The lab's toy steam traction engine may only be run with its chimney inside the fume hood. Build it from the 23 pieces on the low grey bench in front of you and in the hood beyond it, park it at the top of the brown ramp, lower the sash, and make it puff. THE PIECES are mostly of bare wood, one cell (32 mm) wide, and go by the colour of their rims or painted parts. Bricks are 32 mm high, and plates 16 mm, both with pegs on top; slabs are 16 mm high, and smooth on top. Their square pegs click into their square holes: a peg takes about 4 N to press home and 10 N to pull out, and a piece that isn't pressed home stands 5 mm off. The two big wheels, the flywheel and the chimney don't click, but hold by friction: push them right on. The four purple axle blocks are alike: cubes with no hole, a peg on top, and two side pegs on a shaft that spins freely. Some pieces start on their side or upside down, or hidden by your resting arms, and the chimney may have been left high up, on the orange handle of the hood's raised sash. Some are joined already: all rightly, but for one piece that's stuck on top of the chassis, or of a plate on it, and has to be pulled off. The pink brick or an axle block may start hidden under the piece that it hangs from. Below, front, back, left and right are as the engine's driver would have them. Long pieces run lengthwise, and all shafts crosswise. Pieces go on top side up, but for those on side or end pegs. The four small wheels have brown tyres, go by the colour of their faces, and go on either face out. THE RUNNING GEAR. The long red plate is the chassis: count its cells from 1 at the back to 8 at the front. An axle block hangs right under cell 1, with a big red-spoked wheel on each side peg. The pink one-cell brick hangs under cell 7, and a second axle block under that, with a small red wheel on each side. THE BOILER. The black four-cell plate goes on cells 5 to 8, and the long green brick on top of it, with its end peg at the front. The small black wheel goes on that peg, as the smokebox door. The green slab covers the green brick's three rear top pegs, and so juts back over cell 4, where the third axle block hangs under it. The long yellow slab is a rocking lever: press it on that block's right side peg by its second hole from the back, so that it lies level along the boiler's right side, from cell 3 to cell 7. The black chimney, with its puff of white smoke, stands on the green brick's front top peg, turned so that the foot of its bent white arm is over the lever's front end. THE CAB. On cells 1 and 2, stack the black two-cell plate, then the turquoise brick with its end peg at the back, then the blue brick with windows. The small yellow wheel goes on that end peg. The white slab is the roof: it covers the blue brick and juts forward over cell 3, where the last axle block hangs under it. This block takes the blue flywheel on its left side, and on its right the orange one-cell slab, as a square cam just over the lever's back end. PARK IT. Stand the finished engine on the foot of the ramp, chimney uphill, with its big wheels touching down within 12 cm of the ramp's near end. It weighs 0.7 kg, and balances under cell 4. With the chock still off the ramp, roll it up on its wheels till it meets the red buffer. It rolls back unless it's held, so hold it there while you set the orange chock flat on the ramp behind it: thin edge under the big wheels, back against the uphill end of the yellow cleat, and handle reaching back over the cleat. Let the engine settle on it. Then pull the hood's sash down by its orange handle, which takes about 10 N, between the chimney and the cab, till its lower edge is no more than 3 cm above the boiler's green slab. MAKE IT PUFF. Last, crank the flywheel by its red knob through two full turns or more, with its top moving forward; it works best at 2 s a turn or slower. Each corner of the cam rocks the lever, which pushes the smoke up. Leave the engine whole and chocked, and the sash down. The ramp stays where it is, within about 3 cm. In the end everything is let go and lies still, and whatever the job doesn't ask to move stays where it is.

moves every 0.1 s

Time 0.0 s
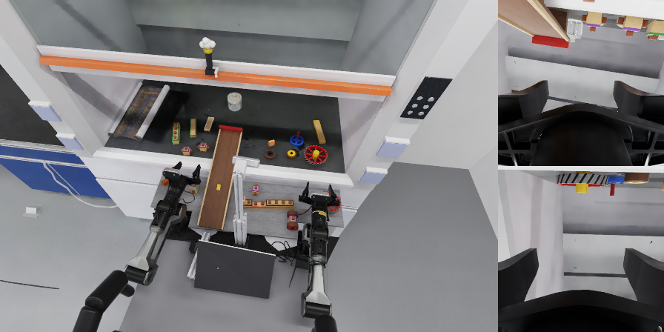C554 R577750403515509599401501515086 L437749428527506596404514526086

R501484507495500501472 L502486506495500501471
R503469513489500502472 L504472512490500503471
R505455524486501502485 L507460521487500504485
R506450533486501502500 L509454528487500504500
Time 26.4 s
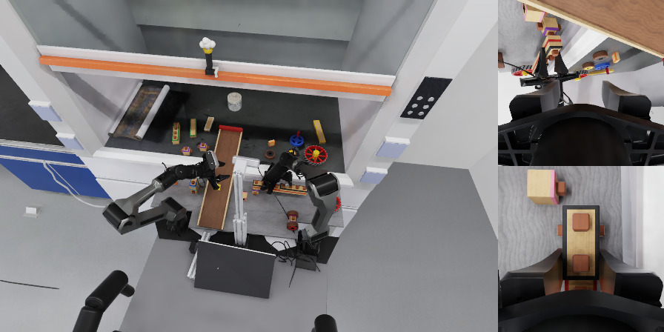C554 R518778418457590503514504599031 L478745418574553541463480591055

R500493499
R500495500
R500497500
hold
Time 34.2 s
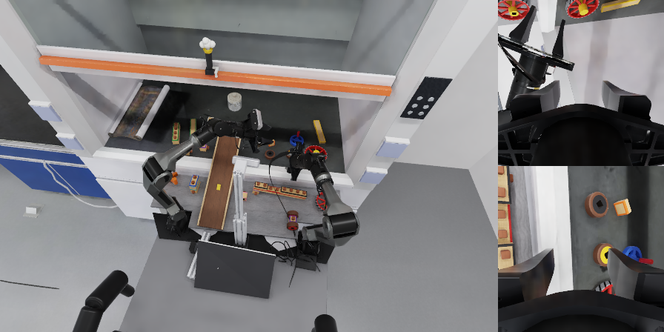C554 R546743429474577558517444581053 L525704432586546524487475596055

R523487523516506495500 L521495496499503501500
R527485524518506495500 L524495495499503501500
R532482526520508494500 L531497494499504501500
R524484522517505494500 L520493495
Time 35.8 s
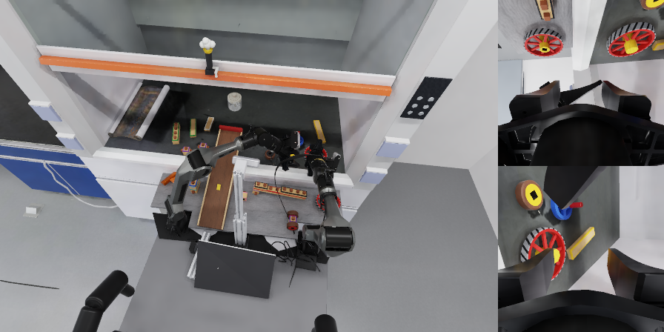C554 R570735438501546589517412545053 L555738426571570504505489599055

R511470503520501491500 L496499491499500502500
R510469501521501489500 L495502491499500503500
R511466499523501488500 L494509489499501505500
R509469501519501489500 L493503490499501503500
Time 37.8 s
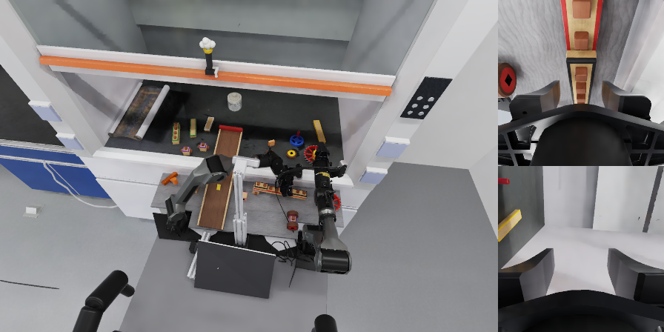C554 R575719430508500600494400500053 L553781414543590491510505599055

R500494501 L500482499501500497500
R500497501 L501479499502500497500
R500498500 L501477500502500496500
R500498500 L501474499502500496500
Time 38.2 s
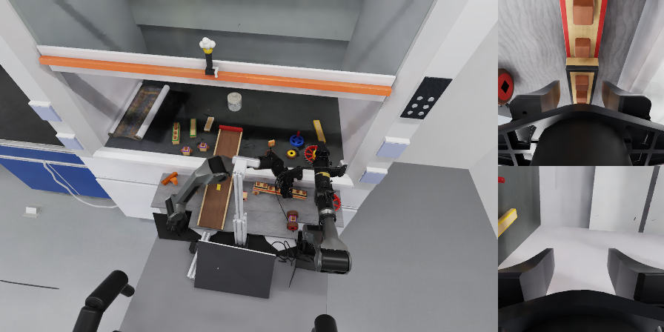C554 R575718430508498600493400499053 L553784414541591491510505599055

L500471500502500495500
L499470500502500495500
L499470500502501496500
L498470499502501496500
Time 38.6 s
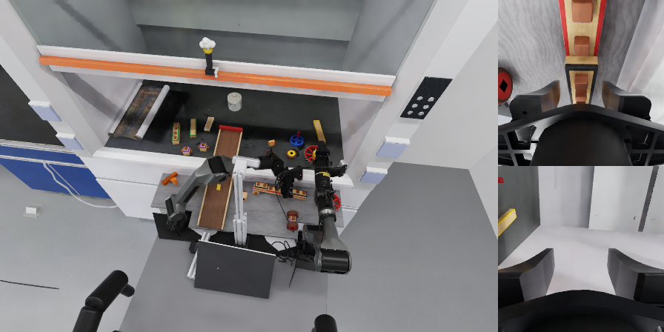C554 R576718430508498600494400498053 L553783414542590492510505599055

L498473499502501496500
L498478499501501497500
L498488499
L498497500
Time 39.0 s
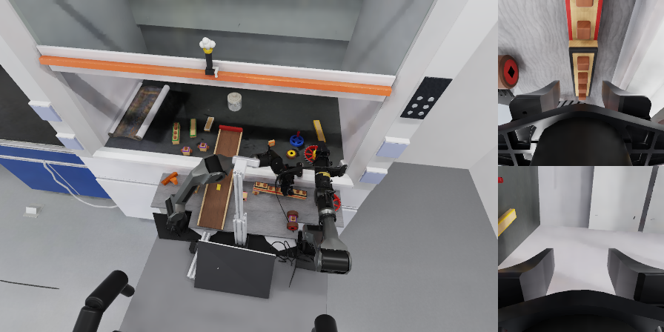C554 R576718430508498600494400498053 L553777413545589492510504599055

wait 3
L503505501
L506509500501499500500
L508513500
L509515501
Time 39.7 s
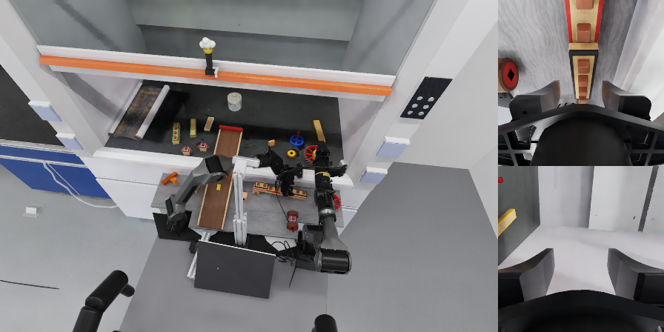C554 R576718430508498600494400498053 L554779413544589492511503599055

L510515500
L509512500
L509511500
L509510500
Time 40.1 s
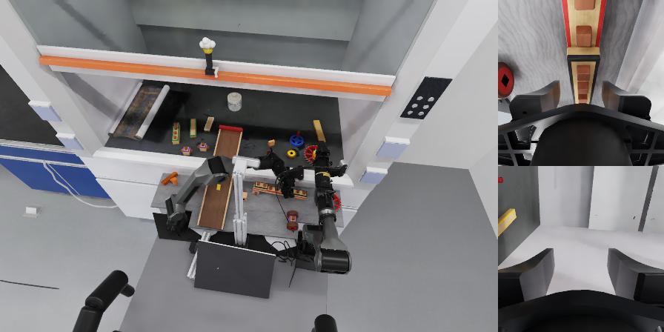C554 R576718430508498600494400498053 L555782413544589492511503599055

L509509500
L508508500
L507506500500499499460
L506504501500499499460
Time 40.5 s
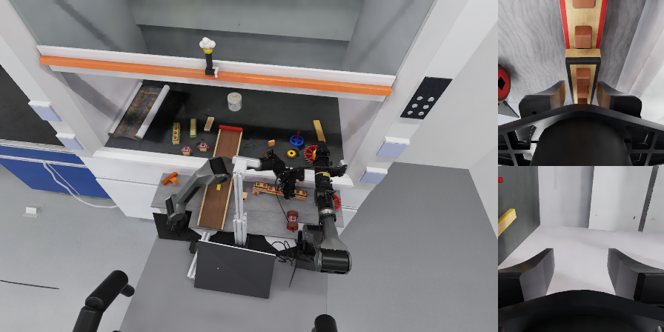C554 R576718430508498600494400498053 L556784413544590492511503599036

L505503500500499499474
L505502500500499499485
L505502500500499499485
L505502500500499499485
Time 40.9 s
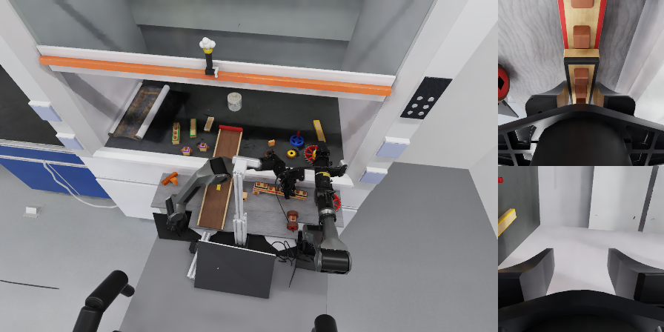C554 R576718430508498600494400498053 L556784413544589492510503599031

L504502500
L503502500
L503502499
L502502499
L502502499
L502502499
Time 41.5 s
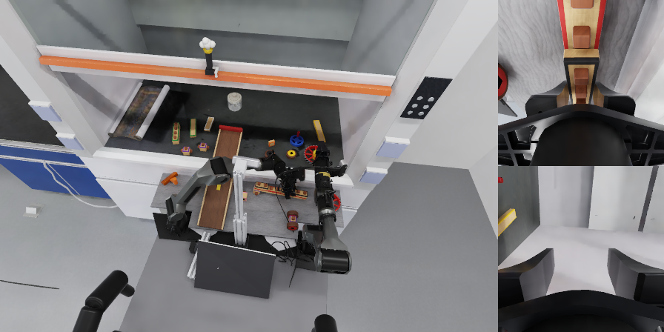C554 R576718430508498600494400498053 L557784413544589493510503599031

L501502500
hold
hold
hold
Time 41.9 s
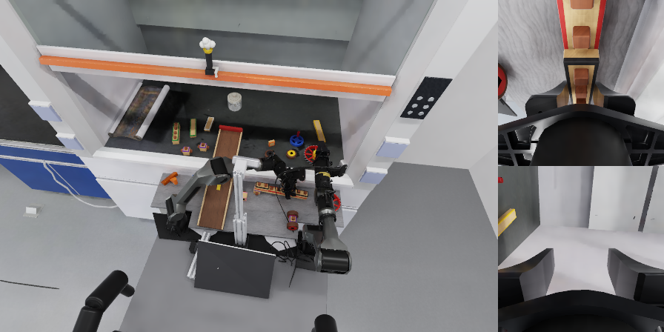C554 R576718430508498600494400498053 L557784413545589493510503599031

hold
hold
hold
L499488501
L500476502500500500490
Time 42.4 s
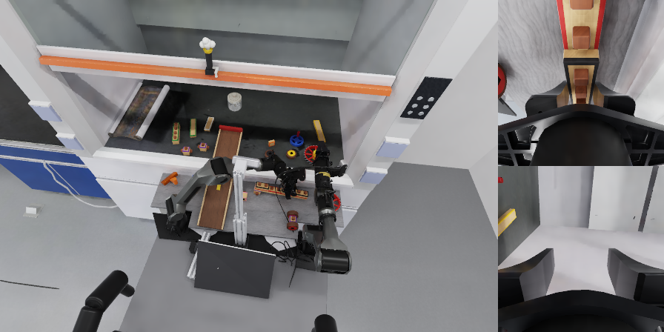C554 R576718430508498600494400498053 L558784413545589493509503600031

L496463503499499498490
L492450504498499496490
L490450505499499495490
L486445505497498494490
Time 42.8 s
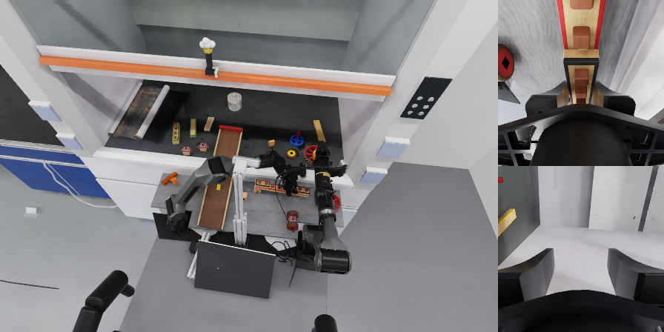C554 R576718430508498600494400498053 L558776413548587492508504600031

L480444506496497493490
L475444506495497493490
R492505506496497499500 L472446505495497492490
R484510512491494498500 L470447504495498492490
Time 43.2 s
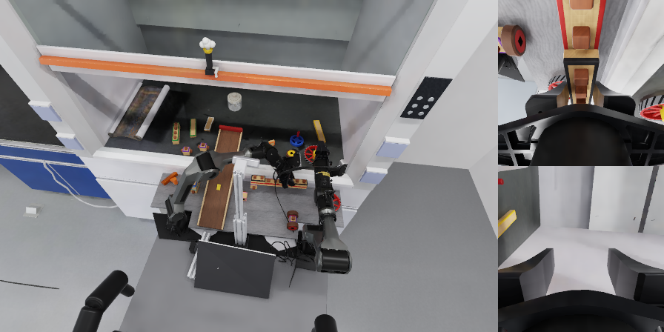C554 R574718430507499600494400500053 L552762415555583490504509600031

R478514516488492497500 L468450504494498492490
R476518517486491496500 L464457508495498494490
R475519516486491496500 L461463511495497497490
R475519514486491496500 L459468513496498498490
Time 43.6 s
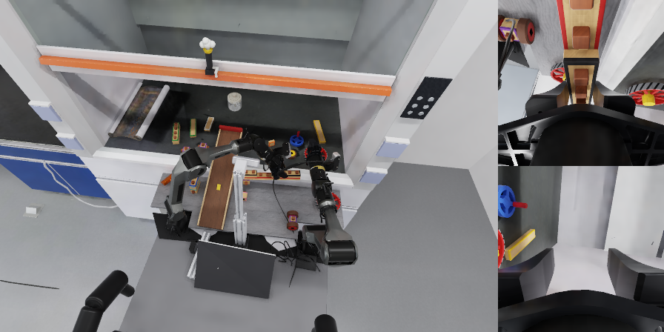C554 R566722436497514599491401513053 L542751419560579489500514599031

R474519512487491494500 L458478516497498501490
R474519510487491494500 L458486519498499504490
R474519509487490493500 L458491520498499506490
R482512505492494495500 L469494512498500504490
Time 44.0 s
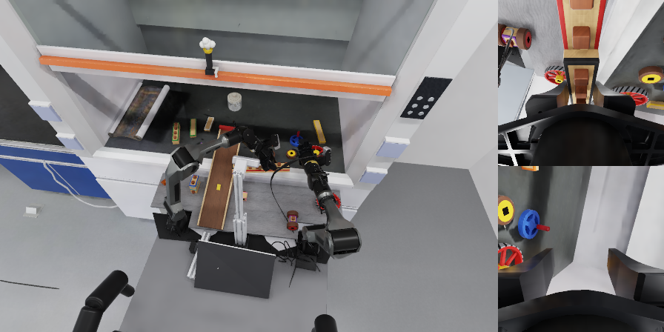C554 R558729440487529595484405527053 L530747426559580491495515599031

R482512504492493495500 L467495512498499505490
R479514504491492494500 L463496515499497506490
R475517504489491493500 L458497517499496507490
R483513502492494494500 L467497512499498505490
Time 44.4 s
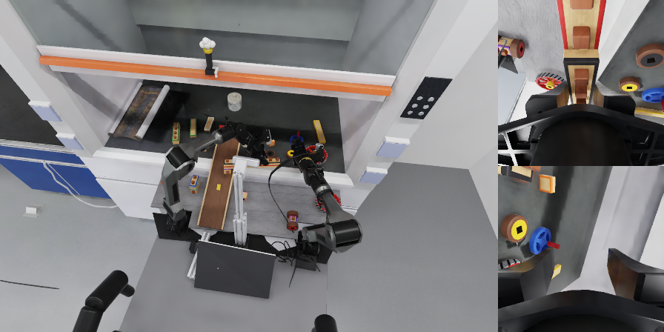C554 R550733441481539590477409534053 L521747432555583494489514598031

R483513500492493494500 L466496511499496504490
R480515499491492494500 L462496512500493504490
R475517499489491493500 L456495514500491504490
R482513498492494495500 L466496510500493504490
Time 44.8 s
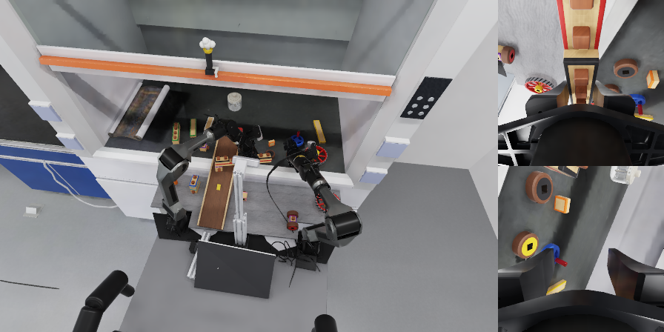C554 R543738442476549584468414541053 L510746437554584500481512597031

R482513497492493495500 L466496509500491503490
R481515496491492494500 L462497510501489503490
R477517495490491493500 L458497512501487502490
R474518492489490492500 L455497514502485502490
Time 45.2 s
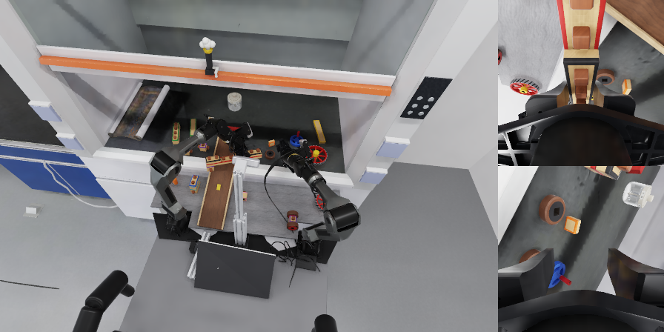C554 R536742441472558576460421545053 L499744441552585509469509595031

R474519491488490491500 L453498512503484502490
R477518490489490491500 L456499510503485502490
R478518488489490490500 L455501509503485502490
R478519486489489490500 L454503509503484502490
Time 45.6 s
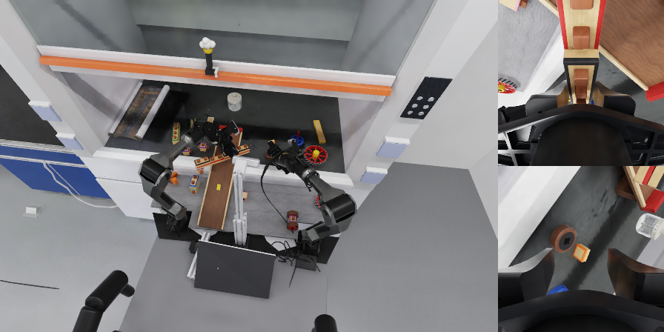C554 R527748439469569565448430549053 L485743444549584522453504588031

R480517485490489490500 L456504508502485502490
R480519483489488489500 L456505506502485503490
R477520480488487488500 L455506505503484503490
R483517481490490490500 L463507504502487503490
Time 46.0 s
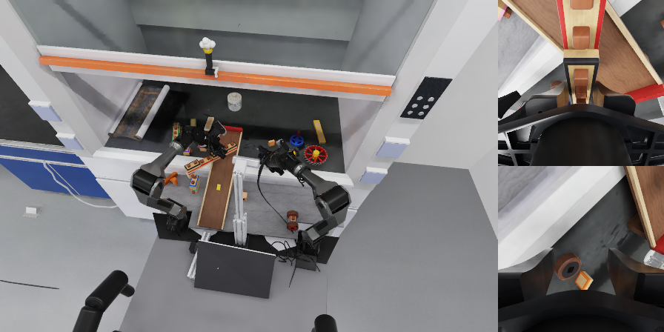C554 R518754436468579553435441548053 L472743444544583534438500579031

R482517477489489489500 L477506504500492502490
R481519474487488487500 L489505504499496502490
R488514479490491489500 L494505504
R489516475490490488500 L496505503
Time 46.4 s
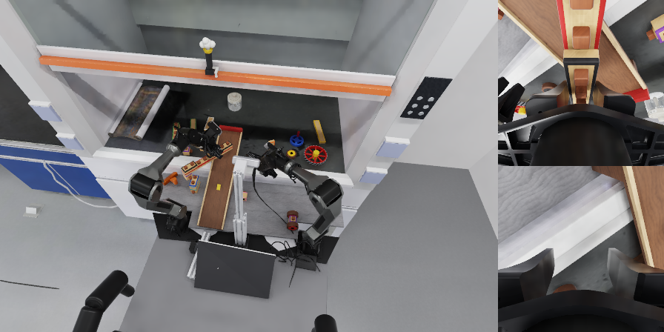C554 R509760431470586541424453545053 L468743445542583537435499576031

R487517471489488487500 L496505503
R485520466487485484500 L496505503
R486521463486484482500 L496505502
R489520461486484481500 L497504502
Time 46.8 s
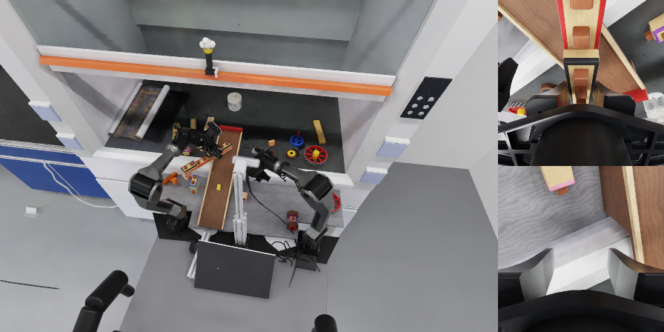C554 R501766423477594526412468536053 L468744445541583538434498575031

R492518459487484481500 L499504501
R501510468491489485500 L500503500
R505509471492491486500
R507508473492491486500
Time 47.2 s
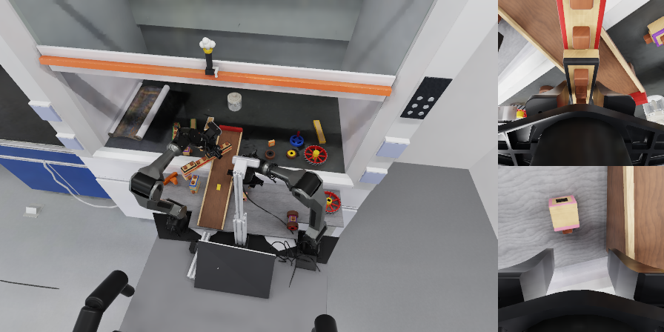C554 R495772415485598515405481525053 L467745445540584537434499575031

R508509473492491485500
R511505476493493487500
R515505481495496489500
R517505485496497491500
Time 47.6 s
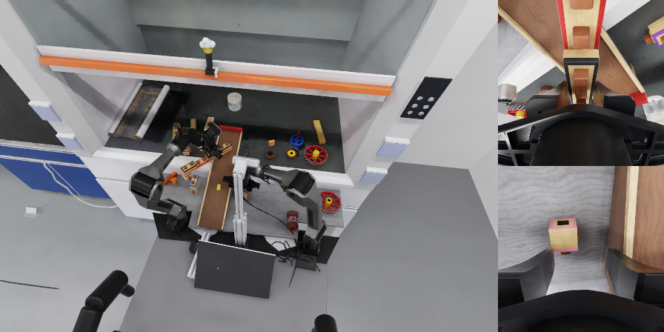C554 R492776410491599510402489518053 L467745445540584536434499575031

R518505488496498492500
R518505488496498492500
R518505488497499492500
R518505488497499492500
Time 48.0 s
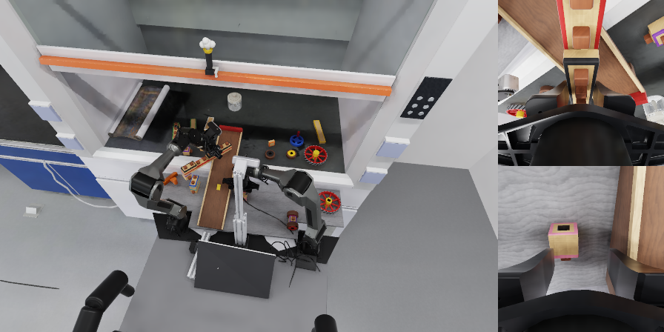C554 R492779410492599509402491517053 L467745445540584536434499575031

R518505488497499492500
R518503489497499493500
R519501489497500493500
R520498490497500493500
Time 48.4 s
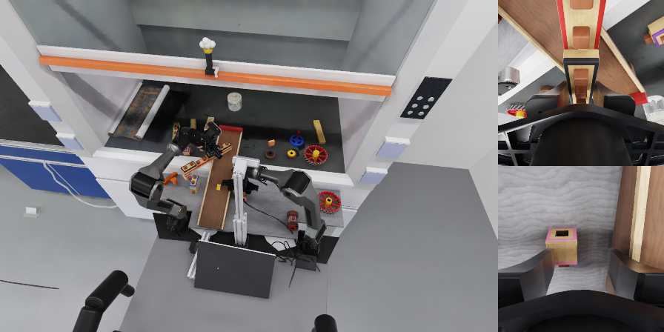C554 R491781409493599508402492516053 L467745445540584536434499575031

R520497490497500493500
R520496489497500493500
R520496490497500494500
R518495491498500494500
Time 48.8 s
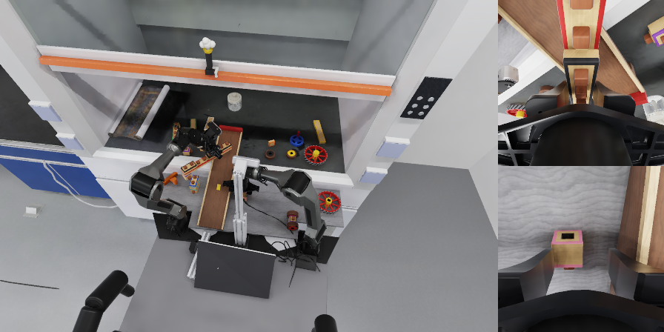C554 R493781408495600507401494516053 L467745445540584536434499575031

R513495493499500496500
R509496496
R504498497
R502499498
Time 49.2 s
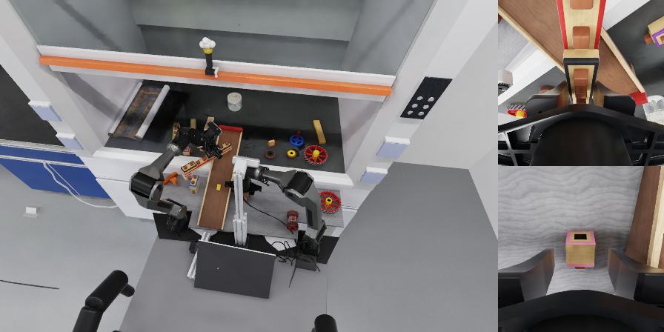C554 R495780407498600507401497515053 L467745445540584536434499575031

hold
hold
hold
hold
